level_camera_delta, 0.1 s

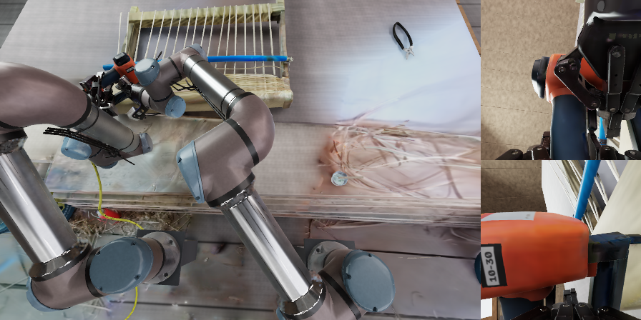R -493 687 561, -86 22 47, 12 96 -23, 0. L -520 639 556, 1 11 99, 14 98 -11, 43. Camera 866, -2 94 34, 100 2 0

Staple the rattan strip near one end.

R501503500500500500499 L500503501500500500460
